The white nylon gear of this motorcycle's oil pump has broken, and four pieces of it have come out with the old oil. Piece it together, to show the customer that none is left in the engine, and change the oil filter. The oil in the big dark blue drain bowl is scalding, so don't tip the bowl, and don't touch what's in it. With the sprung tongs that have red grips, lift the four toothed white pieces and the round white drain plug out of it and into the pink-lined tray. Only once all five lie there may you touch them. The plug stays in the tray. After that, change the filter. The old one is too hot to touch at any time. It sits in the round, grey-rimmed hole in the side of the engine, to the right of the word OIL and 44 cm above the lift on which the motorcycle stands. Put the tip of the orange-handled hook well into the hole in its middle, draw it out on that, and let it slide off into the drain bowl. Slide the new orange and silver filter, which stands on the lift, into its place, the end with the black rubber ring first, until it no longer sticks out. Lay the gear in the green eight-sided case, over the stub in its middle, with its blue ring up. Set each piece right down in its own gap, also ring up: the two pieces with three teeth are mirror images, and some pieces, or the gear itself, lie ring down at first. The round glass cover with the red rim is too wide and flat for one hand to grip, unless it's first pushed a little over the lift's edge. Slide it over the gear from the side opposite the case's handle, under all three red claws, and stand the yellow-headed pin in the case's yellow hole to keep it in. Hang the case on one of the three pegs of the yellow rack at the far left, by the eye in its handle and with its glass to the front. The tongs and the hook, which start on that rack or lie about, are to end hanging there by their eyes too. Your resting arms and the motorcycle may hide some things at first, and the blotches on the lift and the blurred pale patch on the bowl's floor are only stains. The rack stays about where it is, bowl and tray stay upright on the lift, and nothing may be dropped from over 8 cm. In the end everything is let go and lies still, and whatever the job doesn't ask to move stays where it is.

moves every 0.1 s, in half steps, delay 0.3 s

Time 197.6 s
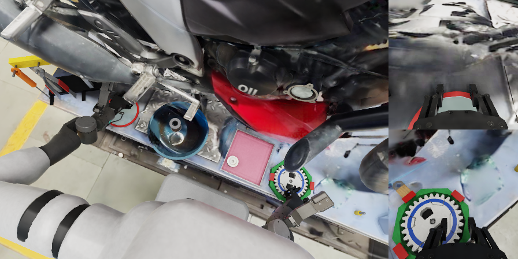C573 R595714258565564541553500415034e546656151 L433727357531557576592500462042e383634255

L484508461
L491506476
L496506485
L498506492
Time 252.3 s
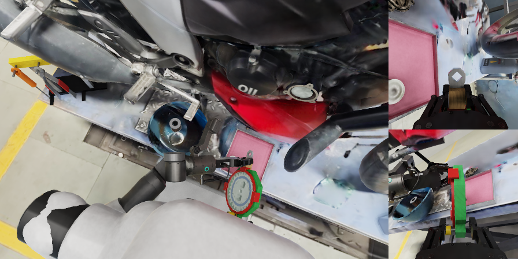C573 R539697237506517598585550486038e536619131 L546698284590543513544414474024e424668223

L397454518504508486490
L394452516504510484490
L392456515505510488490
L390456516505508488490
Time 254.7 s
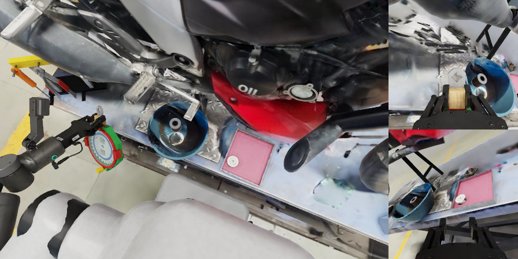C573 R539697237506517598585550486038e536619131 L426675317551544574585464462024e402625191

L461502551536470510490
L468504553538470508490
L476506553537470506490e531562528
L480508554539470505490e526562538
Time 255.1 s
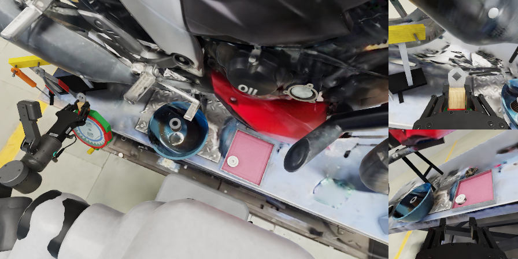C573 R539697237506517598585550486038e536619131 L413673328530528591595487473024e410636190

L484512553537470506490
L484514553537470504490
L485510550534472503490
L486510546532476503490e516554570
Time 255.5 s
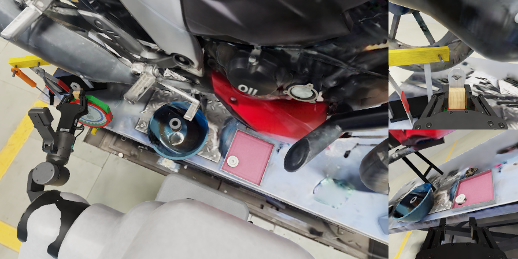C573 R539697237506517598585550486038e536619131 L408673338508502600600498492024e417649196

L491508532521484502490e492528552
L495508520511492503490
L496502509505496503490
L497500503
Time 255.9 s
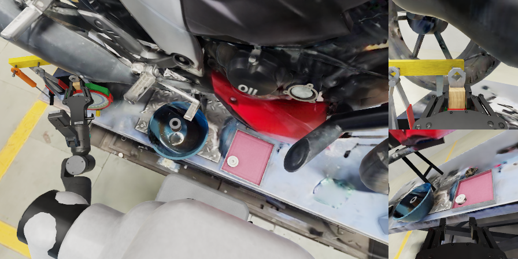C573 R539697237506517598585550486038e536619131 L405675347489479597599500511024e425662207

hold
hold
hold
hold
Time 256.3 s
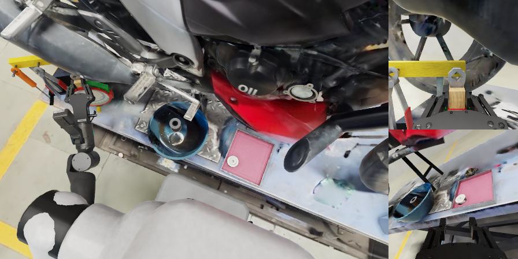C573 R539697237506517598585550486038e536619131 L405675349487476596599500513024e424664211

L495500512
L491500526498498501490
L491500532
L494498529e479504527
L497500518e482500516
L500498508
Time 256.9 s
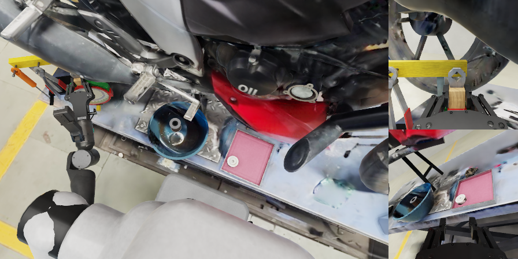C573 R539697237506517598585550486038e536619131 L404676352486476596599500514024e424664213

hold
hold
hold
hold
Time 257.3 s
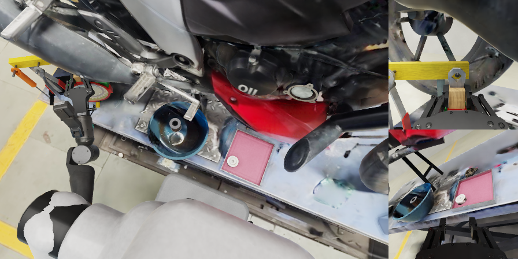C573 R539697237506517598585550486038e536619131 L403676354486476596599500514024e422665216

L502500506
L503502510
L501502512
L499502511
L498502509
L499502511
L500502513
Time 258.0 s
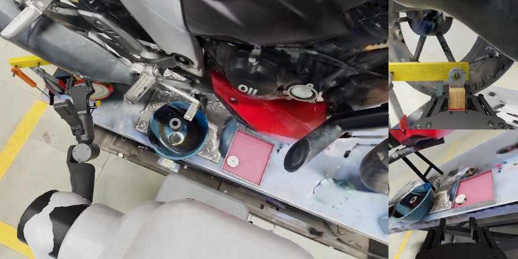C573 R539697237506517598585550486038e536619131 L403676356486476596599501514024e422665218

L501502510
L501502510
L499502511
L499502511
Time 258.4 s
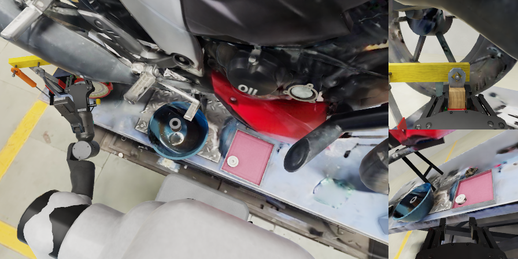C573 R539697237506517598585550486038e536619131 L403676358486476596599501514024e421666220

L499502511
L499502511
L501502510
L502502506
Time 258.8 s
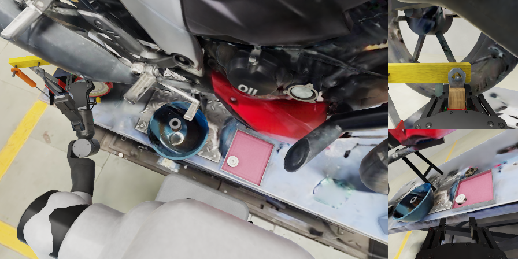C573 R539697237506517598585550486038e536619131 L403677360486476596599501514024e421667221

hold
hold
hold
L500504500
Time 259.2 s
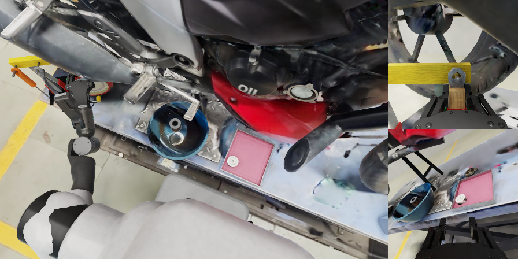C573 R539697237506517598585550486038e536619131 L402677361486476596599500514024e421667223

L500506500
L500504500500498500517
L502500499500498500517
L502500499500500500515
hold
L499504498
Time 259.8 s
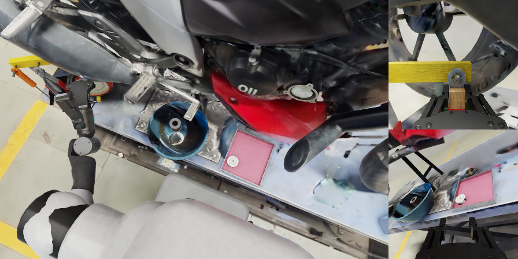C573 R539697237506517598585550486038e536619131 L402677362486476596599501515030e421667223

L499506498
L499506498
L502508485
L502512472
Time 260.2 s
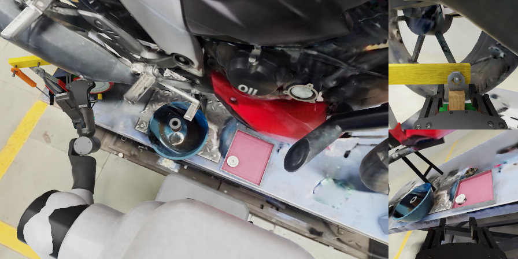C573 R539697237506517598585550486038e536619131 L403677362486476596599501515039e421667222

L505518455
L508520443
L509522439
L508522441
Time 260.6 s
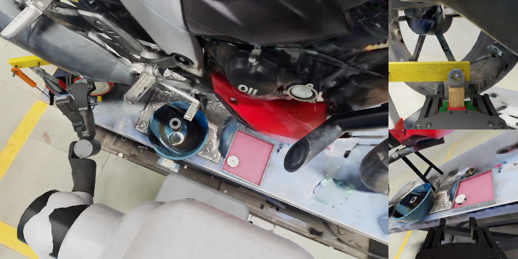C573 R539697237506517598585550486038e536619131 L403678357486475596599501514039e422666219

L506518457e485480471
L504514470e480482481
L504510486
L502508493
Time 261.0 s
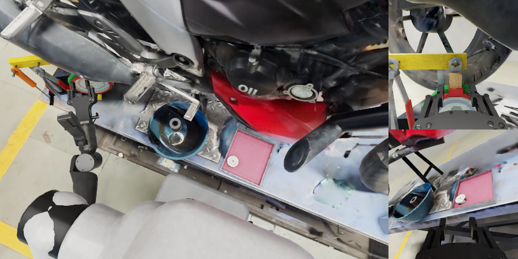C573 R539697237506517598585550486038e536619131 L404681347485475596599500515039e423663212

L501506498
L499506498
L499504498
L499504498
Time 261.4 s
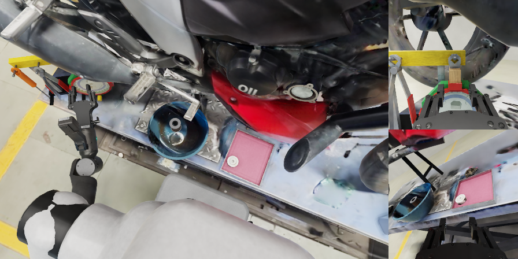C573 R539697237506517598585550486038e536619131 L405681345486476596599501514039e421662210

L499506498
L499506496
L499506496
L499506498
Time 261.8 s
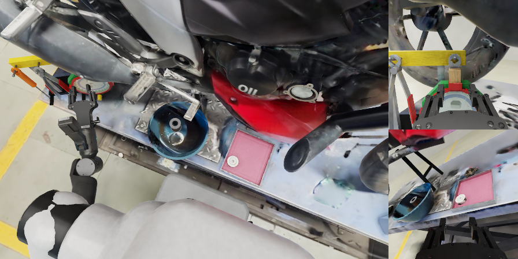C573 R539697237506517598585550486038e536619131 L405681345486476596599501514039e421662210

L499506498
L499506498
L499506498
L499506498
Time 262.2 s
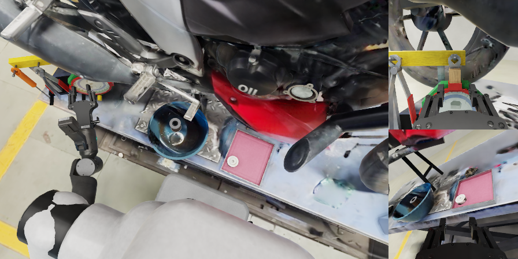C573 R539697237506517598585550486038e536619131 L405681345486476596599501514039e421662210

L499504498
L499504498
hold
hold
hold
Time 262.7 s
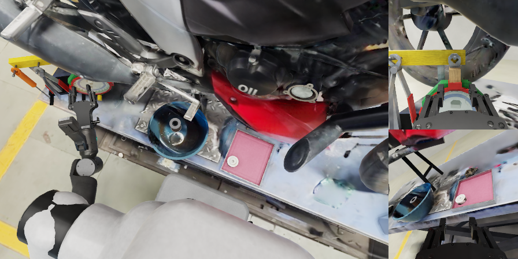C573 R539697237506517598585550486038e536619131 L405681345486476596599501514039e421662210

hold
hold
hold
hold
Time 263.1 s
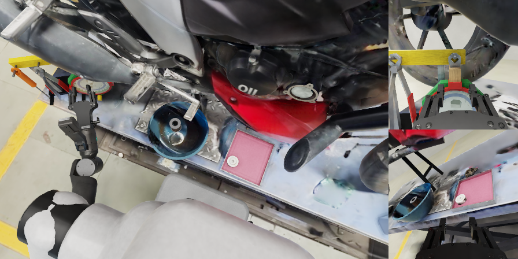C573 R539697237506517598585550486038e536619131 L405682345486476596599501514039e421662210

hold
hold
hold
hold
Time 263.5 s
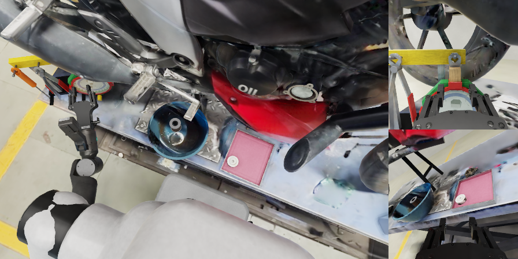C573 R539697237506517598585550486038e536619131 L405682345486476596599501514040e421662210

hold
hold
hold
hold
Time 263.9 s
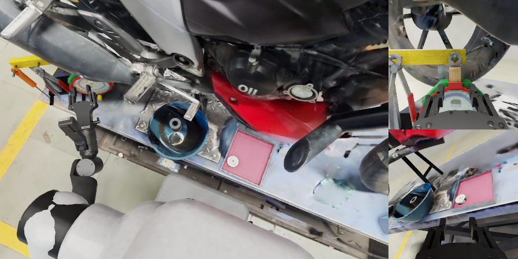C573 R539697237506517598585550486038e536619131 L405682345486476596599501514039e421662210

done
